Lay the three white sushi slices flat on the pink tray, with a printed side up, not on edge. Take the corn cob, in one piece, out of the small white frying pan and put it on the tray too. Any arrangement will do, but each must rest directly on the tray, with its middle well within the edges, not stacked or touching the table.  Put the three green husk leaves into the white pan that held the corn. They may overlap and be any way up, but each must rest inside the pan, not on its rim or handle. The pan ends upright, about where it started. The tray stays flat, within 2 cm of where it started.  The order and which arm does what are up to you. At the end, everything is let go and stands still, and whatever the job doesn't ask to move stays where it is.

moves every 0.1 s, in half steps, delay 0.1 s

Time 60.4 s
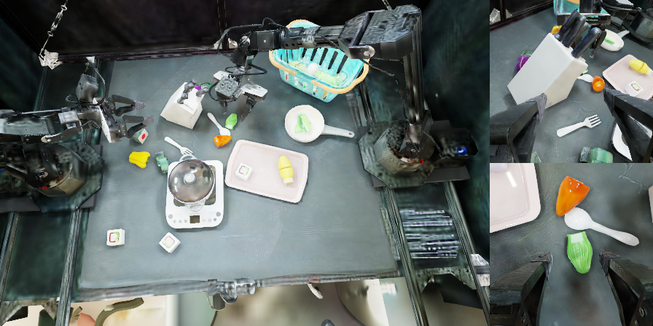C569 R492695363476585453412502547051 L438667352584534542552469420063

R496490506
R493488507
R493486507
R493486507
R493486507
R493488507
R493488507
R493488507
R493486507
R493486507
R496488506
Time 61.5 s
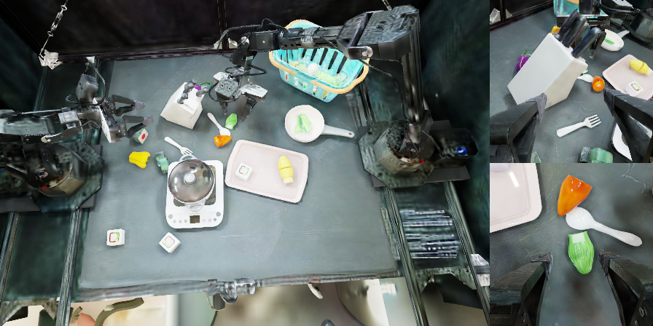C569 R492695363477585453412502547051 L438667352584534542552469420063

R496490506
R498492504
R498492502
R498494502
R498494502
R498494502
R498494502
R498494502
R498494502
R500494502
R500494502
R500494502
R500494502
R500498500500500502507
R502502500500500502507
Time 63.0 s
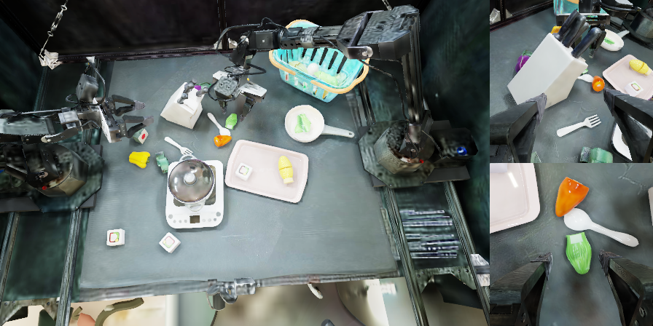C569 R491695363477585453412502547054 L438667352584534542552469420063

R500506498500500502505
R502510496
R506512496
R509516493
